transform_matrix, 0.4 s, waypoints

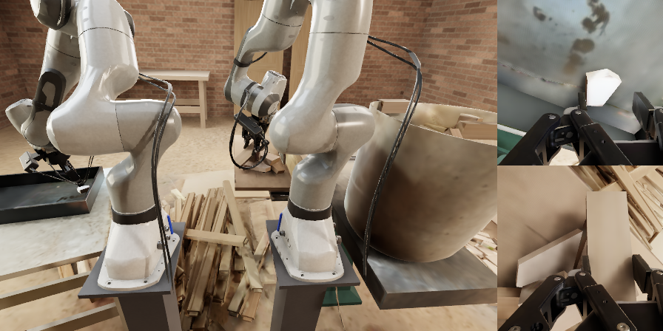R 438 -100 163, 26 22 -94, 70 62 34, 46. L 376 600 48, 18 -21 -96, 76 65 0, 50. Camera -534 -7 599, 88 -8 -46, -7 -100 4
right matrix: -0.661 0.703 0.261 0.438 0.750 0.623 0.224 -0.100 -0.006 0.344 -0.939 0.163; gripper: 0.046
left matrix: -0.623 0.762 0.176 0.376 0.733 0.648 -0.208 0.600 -0.273 -0.001 -0.962 0.048; gripper: 0.050

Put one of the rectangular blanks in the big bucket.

right matrix: -0.674 0.706 0.216 0.421 0.738 0.636 0.226 -0.118 0.022 0.312 -0.950 0.249; gripper: 0.006
left matrix: -0.750 0.641 0.162 0.383 0.625 0.767 -0.141 0.543 -0.215 -0.004 -0.977 0.122; gripper: 0.087
